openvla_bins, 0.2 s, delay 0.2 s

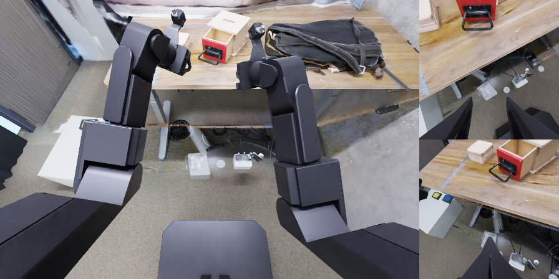R 85 -192 498, -39 -32 86, 91 -28 31, 0. L -83 -229 522, 31 -10 94, 87 43 -24, 42. Base. Camera 509, 0 -50 -87

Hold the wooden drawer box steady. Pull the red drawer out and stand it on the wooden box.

128 128 128 128 128 128 0 128 128 128 128 128 128 106 136 126 128
